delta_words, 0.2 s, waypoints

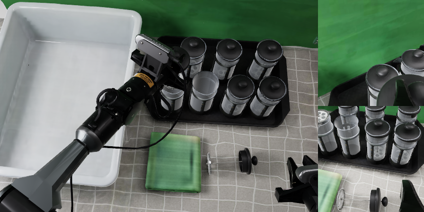R 282 721 203, -10 51 85, 99 -1 12, 26. L 38 737 469, 53 36 77, 82 1 -57, 26. Camera 1014, 0 91 42, 100 0 0

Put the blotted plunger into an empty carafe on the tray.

R right 0 open 1 L down 13 near 1 tipnear 1 close 26
